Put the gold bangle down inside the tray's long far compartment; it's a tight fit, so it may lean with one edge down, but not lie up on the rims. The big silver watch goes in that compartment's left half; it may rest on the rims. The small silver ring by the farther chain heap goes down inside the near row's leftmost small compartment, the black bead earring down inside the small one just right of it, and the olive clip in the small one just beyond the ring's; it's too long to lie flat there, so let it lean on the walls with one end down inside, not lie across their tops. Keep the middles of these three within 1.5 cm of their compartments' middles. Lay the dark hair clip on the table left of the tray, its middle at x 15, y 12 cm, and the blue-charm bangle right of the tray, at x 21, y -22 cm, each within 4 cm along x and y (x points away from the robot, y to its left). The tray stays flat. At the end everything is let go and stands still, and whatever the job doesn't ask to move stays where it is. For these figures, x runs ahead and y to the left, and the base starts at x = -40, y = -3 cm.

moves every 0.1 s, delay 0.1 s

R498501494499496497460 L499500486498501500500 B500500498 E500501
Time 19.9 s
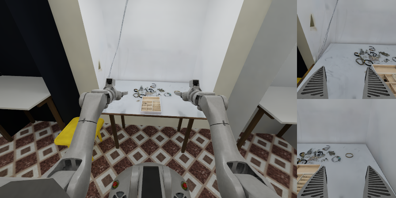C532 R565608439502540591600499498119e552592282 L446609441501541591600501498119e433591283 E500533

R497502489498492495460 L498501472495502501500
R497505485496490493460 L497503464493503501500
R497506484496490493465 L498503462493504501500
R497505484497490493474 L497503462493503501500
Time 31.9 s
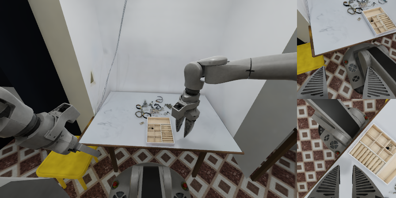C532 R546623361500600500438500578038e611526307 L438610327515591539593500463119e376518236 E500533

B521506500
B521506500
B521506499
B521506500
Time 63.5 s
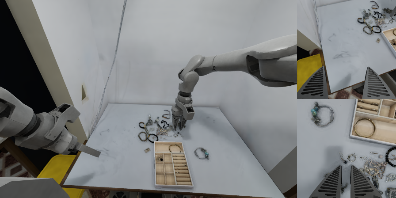C533 R547640380500600500401500484027e584529320 L438611326515591539593500463119e375519234 E500533

R502506498
R503507499
R503508500
R503507500
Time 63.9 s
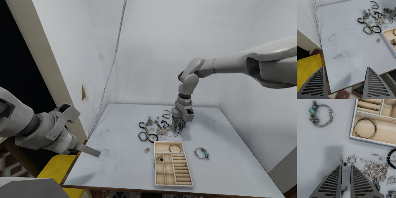C533 R547642379500600500401499484027e585530319 L438611326515591539593500463119e375519234 E500533

R502505501
R502504501
R502504501
R502504501
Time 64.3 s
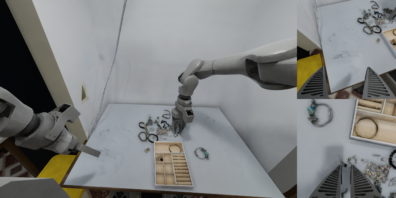C533 R547643379500600500401499484027e584530319 L438611326515591539593500463119e375519234 E500533

R502502501e501495500
R501501501e501495500
R500500500 B500500500
R500500500
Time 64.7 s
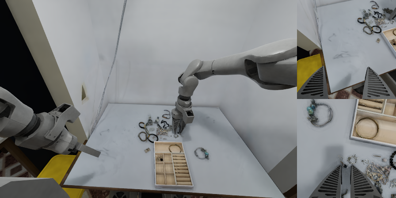C533 R547644379500600499401500484027e584530320 L438611326515591539593500463119e375519234 E500533

R501496500
R504496500
R503497501
R503500501
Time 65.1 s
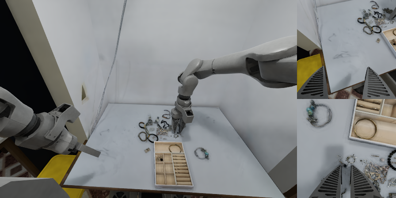C533 R546643379499600500401499484027e585529320 L438611326515591539593500463119e375519234 E500533

R503500501
R504500501
R505500502
R504499503
R503500502500501499500
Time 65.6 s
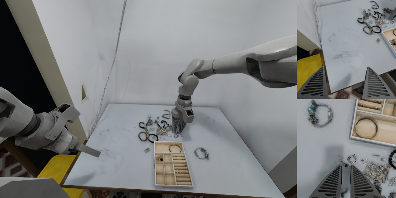C533 R548642379500600500401500485027e585529320 L438611326515591539593500463119e375519234 E500533

R503501500
R501501499
R501502500
R501502500
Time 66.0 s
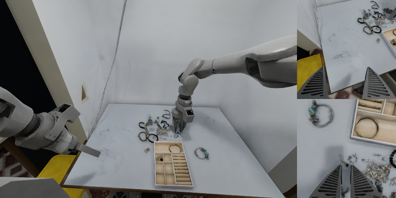C533 R548642380500600500401500485027e585529320 L438611326515591539593500463119e375519234 E500533

R501502500
R501503500
R501503499
R501502499
R501502499
R501502499
hold
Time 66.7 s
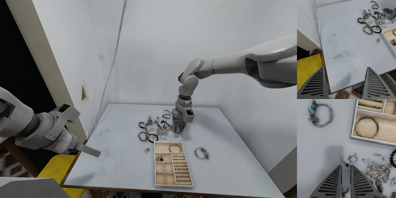C533 R548643380500600500401500485027e584529320 L438611326515591539593500463119e375519234 E500533

hold
hold
hold
hold
hold
R500501500
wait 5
R500501501
hold
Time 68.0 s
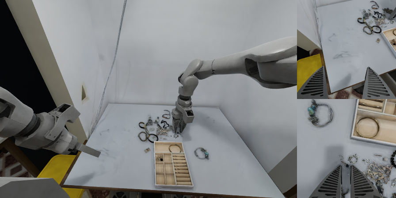C533 R548643380501600500401501485027e584529320 L438611326515591539593500463119e375519234 E500533

hold
R500501499500500501500
hold
hold
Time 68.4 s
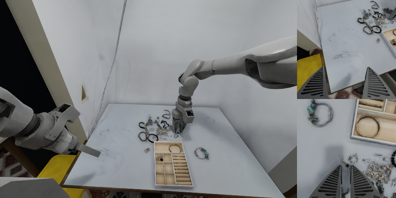C533 R548644380500600500401500486027e585529320 L438611326515591539593500463119e375519234 E500533

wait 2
R500500500
hold
R500500500500500500495
R500500500500500500495
R500500500500500500489
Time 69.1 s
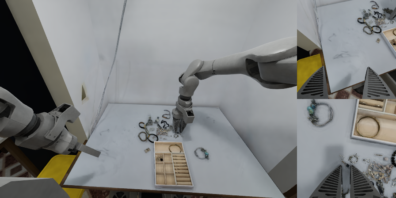C533 R548644380500600500401500486022e585529319 L438611326515591539593500463119e375519234 E500533

R500500500500500500489
R500499500500500500491
R500499500500500500492
R500500500500500500495
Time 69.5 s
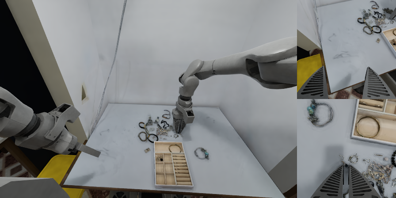C533 R548644380500600500401500486015e585529319 L438611326515591539593500463119e375519234 E500533

R499500500500500500495
R500499500500500500505
hold
hold
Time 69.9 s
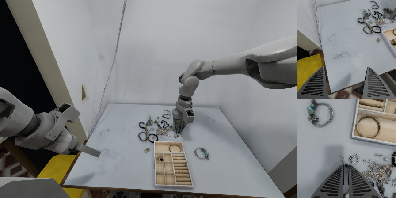C533 R548644380500600500401500486015e585530319 L438611326515591539593500463119e375519234 E500533

hold
R499499503
R500499506
R499500505
R498501504
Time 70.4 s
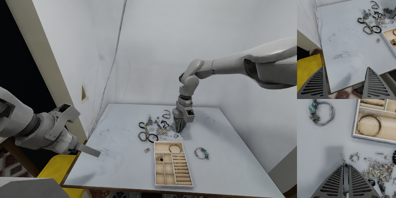C533 R549643381500600500401500486015e583530320 L438611326515591539593500463119e375519234 E500533

R498500505
R498500504
R498500504
R498500506
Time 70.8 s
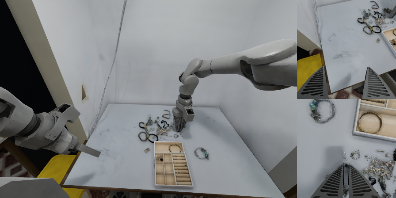C533 R549643383500600500401500486015e581531320 L438611326515591539593500463119e375519234 E500533

R498500504
R497500501
R497500500
R497500500
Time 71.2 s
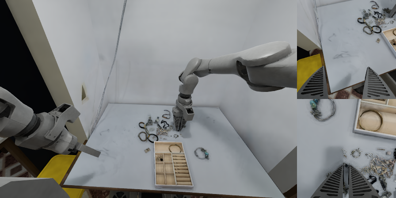C533 R549643384500600500401500486015e579532321 L438611326515591539593500463119e375519234 E500533

R498500500
R498500500
hold
hold
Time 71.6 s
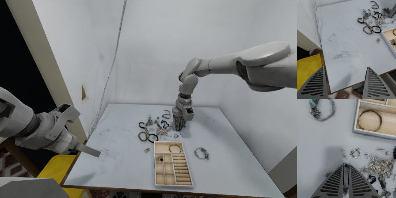C533 R549643384500600500401500486015e579532321 L438611326515591539593500463119e375519234 E500533

hold
hold
R500500500500500500514
R500500500500500500508
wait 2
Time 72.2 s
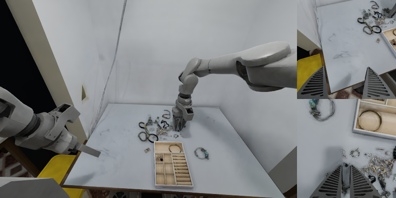C533 R549643384500600500401500486023e579532321 L438611326515591539593500463119e375519234 E500533

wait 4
R500493500500503500506
R501486501500506500506
R503486504501512500500
R506490504501518499500
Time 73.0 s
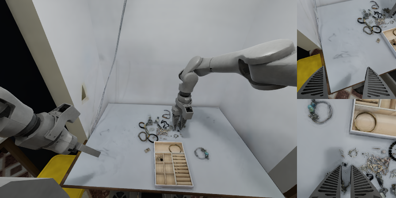C533 R548640384499600500400499494027e581530320 L438611326515591539593500463119e375519234 E500533

R508492503500520499500
R508492503500520499500
R508492503501521499500
R508492503501521500500
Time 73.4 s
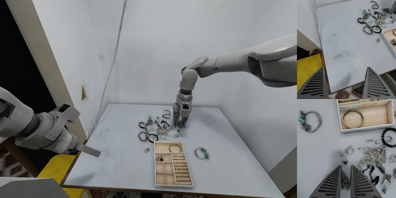C533 R549637384500600500403500523027e587527319 L438611326515591539593500463119e375519234 E500533

R508492503500518500500
R508494502500516499500
R506497500500509499500
R505499500
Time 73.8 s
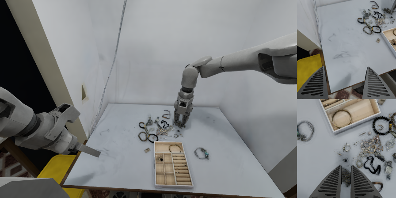C533 R550635385499600500409499542027e591525318 L438611326515591539593500463119e375519234 E500533

R503499499
R503500499
R503500499
R503500499
R502500499
hold
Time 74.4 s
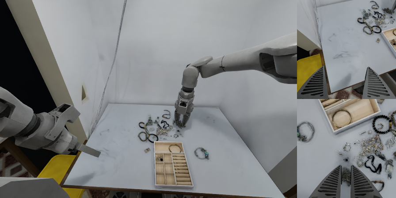C533 R551635385500600500409500542027e591525317 L438611326515591539593500463119e375519234 E500533

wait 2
R499507496
R498512494
R498512495
R499512495
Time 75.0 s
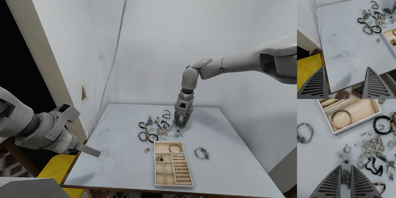C533 R550637383500600500410500543027e592525317 L438611326515591539593500463119e375519234 E500533

R499511495
R499510496
R500508497
R500508498
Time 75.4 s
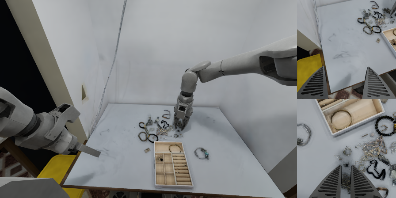C533 R550640382500600500410500543027e592526317 L438611326515591539593500463119e375519234 E500533

R500509499
R501509500
R501506500
R500505500
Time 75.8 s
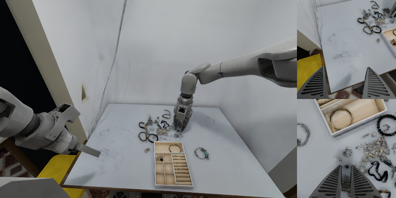C533 R550642382500600500410500543027e592527317 L438611326515591539593500463119e375519234 E500533

R500504500
R500504500
R500503500
R500503500
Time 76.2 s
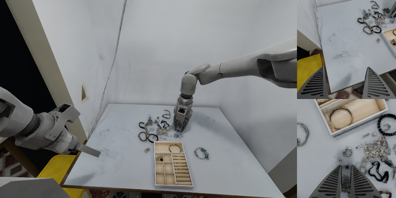C533 R550643382500600500410500543027e592528317 L438611326515591539593500463119e375519234 E500533

R500503500
R500503500
hold
hold
hold
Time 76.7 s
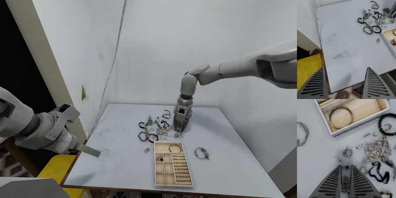C533 R550644382500600500410500543027e591528317 L438611326515591539593500463119e375519234 E500533

hold
hold
hold
R500501500
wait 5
R500500500500500500495
R500500499500500500495
R500500500500500500489
R500500500500500500489
R500500500500500500490
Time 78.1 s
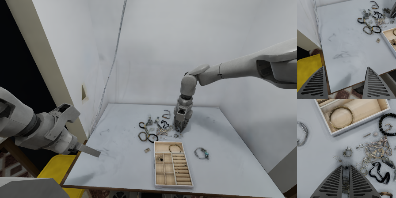C533 R550644382500600500410500543019e591528317 L438611326515591539593500463119e375519234 E500533

R500500500500500500495
R500500500500500500495
R500500500500500500495
R500500500500500500505
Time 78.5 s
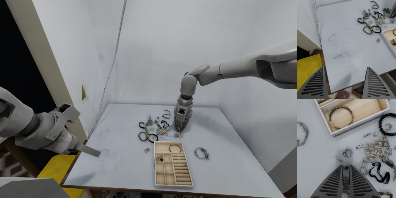C533 R550644382500600500410500543019e592527317 L438611326515591539593500463119e375519234 E500533

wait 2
R500494500
R500488500
R500476500
R499467500
R497468496500504500500
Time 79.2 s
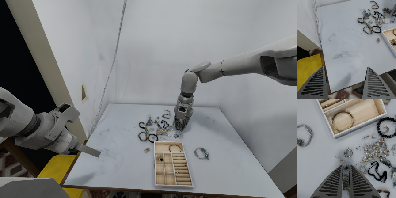C533 R551637381500600499409501542019e594524316 L438611326515591539593500463119e375519234 E500533

R494471490501507501500
R490481479501512501500
R490490471501517500500
R495495480500512500500e508481494
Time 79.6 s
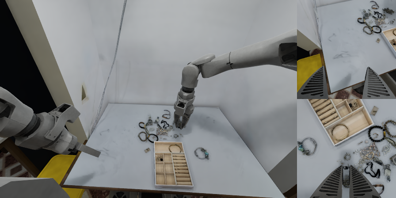C533 R546630372500600500417500556019e599516313 L438611326515591539593500463119e375519234 E500533

R494495481500511500500e505482495
R488494476501515500500
R491496479501512500500
R493497478500512500500
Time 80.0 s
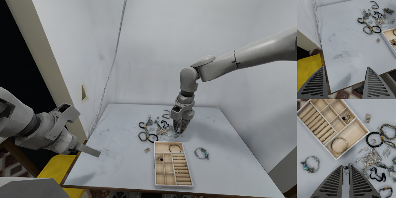C533 R543630363500600500428500569019e602511311 L438611326515591539593500463119e375519234 E500533

R490498471500516500500
R493498478500512500500
R492497478500511500500
R487496472501515501500
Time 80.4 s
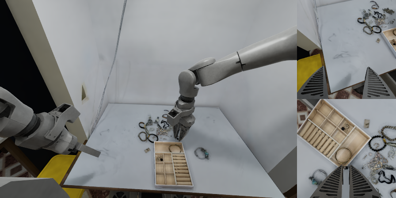C533 R540630353500600499442501581019e603510310 L438611326515591539593500463119e375519234 E500533

R491497478501511500500
R492497478500512500500
R488497472500516500500
R493500476500511500500
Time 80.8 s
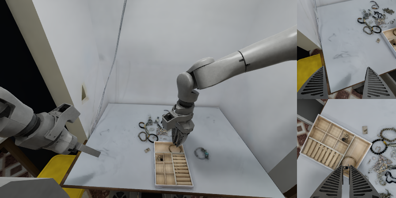C533 R535629343500600501460499592019e603511310 L438611326515591539593500463119e375519234 E500533

R493501475500511500500
R489499469499516500500
R494502474499511499500
R495504473499511499500
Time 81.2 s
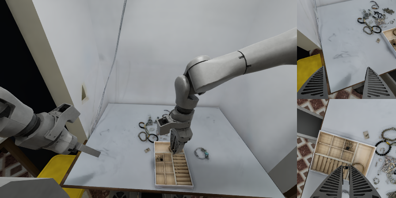C533 R532629333500600501475499597019e601517312 L438611326515591539593500463119e375519234 E500533

R490501467499515500500
R497504471498511499500
R498507469498511499500e490505506
R490501469500515500500
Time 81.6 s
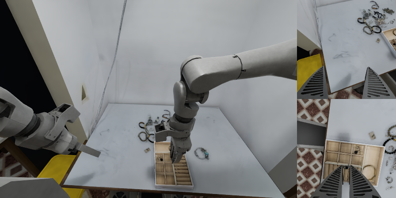C533 R528630322500600500492500600019e598524314 L438611326515591539593500463119e375519234 E500533

R491498477501513500500
R490499476500514500500e488471506
R490501477500515500500e488463506
R489500497503508501500
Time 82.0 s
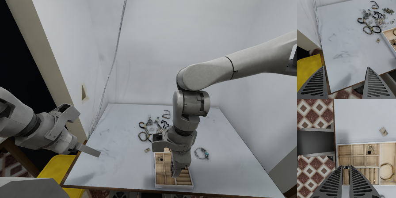C533 R525631311500600498512501599019e595521316 L438611326515591539593500463119e375519234 E500533

R494508500
R499514498
R499515499e495500502
R499510499e494494502
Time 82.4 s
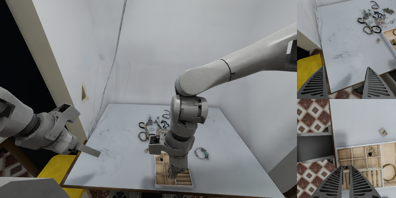C533 R525636310500600500513500599019e593518317 L438611326515591539593500463119e375519234 E500533

R497505502
R498506502
R499507500
R500507499
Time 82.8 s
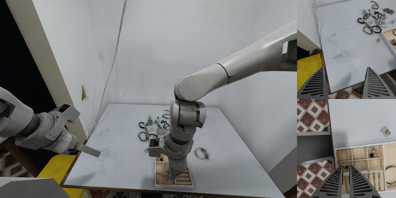C533 R524638311500600500513500599019e592517317 L438611326515591539593500463119e375519234 E500533

R500505499e496496501
R499505498e496496502
R497503502
R499503502
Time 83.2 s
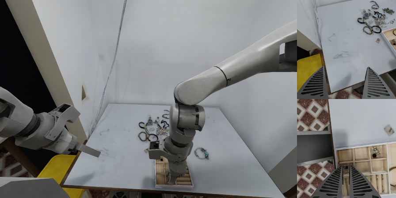C533 R524640311500600500513500599019e591517317 L438611326515591539593500463119e375519234 E500533

hold
hold
hold
hold
hold
